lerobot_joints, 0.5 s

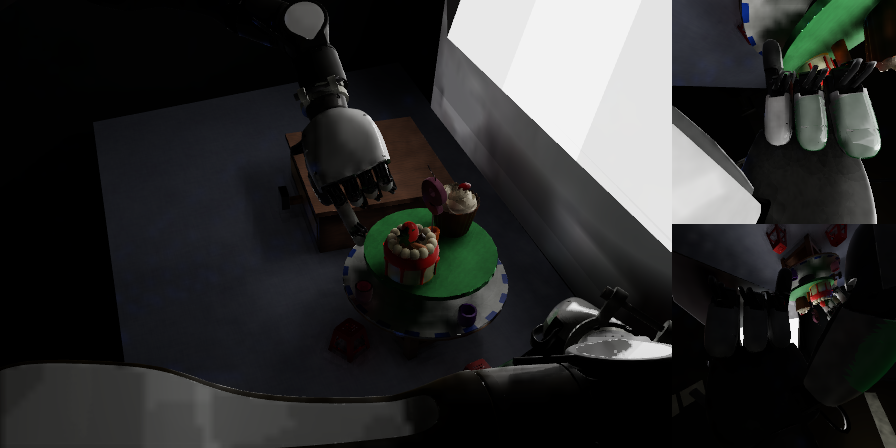R joints -5 -56 109 -125 62 72, 463 -322 177, -49 58 -65, -87 -40 30, 64, tips 28 118 71, 31 30 78, 19 75 5, 35 73 -7, 50 72 -24. L joints 10 -78 84 119 -50 -23, 449 31 119, -35 -5 -94, 12 -99 1, 70, tips 36 -126 67, 38 -32 72, 19 -76 8, 34 -74 -5, 46 -74 -24. Camera 222 -608 667, 25 73 -64, 95 -32 0
{"right_j1.pos": -4.7, "right_j2.pos": -55.8, "right_j3.pos": 108.9, "right_j4.pos": -125.2, "right_j5.pos": 61.8, "right_j6.pos": 71.8, "right_grip.pos": 67, "right_thumb_x.pos": 27.8, "right_thumb_y.pos": 117.9, "right_thumb_z.pos": 71.3, "right_index_x.pos": 30.5, "right_index_y.pos": 30.1, "right_index_z.pos": 77.7, "right_middle_x.pos": 19.2, "right_middle_y.pos": 75.4, "right_middle_z.pos": 4.9, "right_ring_x.pos": 35.3, "right_ring_y.pos": 73.0, "right_ring_z.pos": -7.2, "right_little_x.pos": 49.7, "right_little_y.pos": 72.1, "right_little_z.pos": -24.1, "left_j1.pos": 9.8, "left_j2.pos": -77.9, "left_j3.pos": 83.7, "left_j4.pos": 119.1, "left_j5.pos": -49.8, "left_j6.pos": -22.8, "left_grip.pos": 73, "left_thumb_x.pos": 36.2, "left_thumb_y.pos": -126.1, "left_thumb_z.pos": 66.8, "left_index_x.pos": 38.1, "left_index_y.pos": -31.7, "left_index_z.pos": 71.7, "left_middle_x.pos": 19.2, "left_middle_y.pos": -76.0, "left_middle_z.pos": 8.1, "left_ring_x.pos": 34.1, "left_ring_y.pos": -73.5, "left_ring_z.pos": -5.3, "left_little_x.pos": 45.8, "left_little_y.pos": -73.7, "left_little_z.pos": -24.1}

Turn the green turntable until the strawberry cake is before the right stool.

{"right_j1.pos": -4.7, "right_j2.pos": -55.8, "right_j3.pos": 108.9, "right_j4.pos": -125.2, "right_j5.pos": 61.8, "right_j6.pos": 71.8, "right_grip.pos": 73, "right_thumb_x.pos": 28.0, "right_thumb_y.pos": 117.2, "right_thumb_z.pos": 71.3, "right_index_x.pos": 30.5, "right_index_y.pos": 30.1, "right_index_z.pos": 77.7, "right_middle_x.pos": 19.2, "right_middle_y.pos": 75.4, "right_middle_z.pos": 4.9, "right_ring_x.pos": 35.3, "right_ring_y.pos": 73.0, "right_ring_z.pos": -7.2, "right_little_x.pos": 49.7, "right_little_y.pos": 72.1, "right_little_z.pos": -24.2, "left_j1.pos": 8.5, "left_j2.pos": -82.2, "left_j3.pos": 73.2, "left_j4.pos": 135.7, "left_j5.pos": -34.1, "left_j6.pos": -39.4, "left_grip.pos": 79, "left_thumb_x.pos": 36.3, "left_thumb_y.pos": -125.5, "left_thumb_z.pos": 66.9, "left_index_x.pos": 38.2, "left_index_y.pos": -32.2, "left_index_z.pos": 71.7, "left_middle_x.pos": 19.2, "left_middle_y.pos": -76.0, "left_middle_z.pos": 8.1, "left_ring_x.pos": 34.1, "left_ring_y.pos": -73.5, "left_ring_z.pos": -5.4, "left_little_x.pos": 45.8, "left_little_y.pos": -73.7, "left_little_z.pos": -24.1}
